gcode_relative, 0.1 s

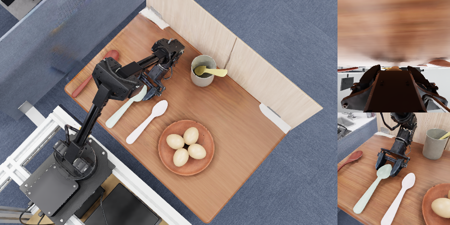R 257 19 23, -87 6 -49, -7 -100 2, 42. Camera 51 -298 1210, 17 18 -97, 67 -74 -2

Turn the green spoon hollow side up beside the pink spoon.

G91 G1 X0.5 Y-0.1 Z-3.1 A0.2 B-0.1 C0.0 S0.0
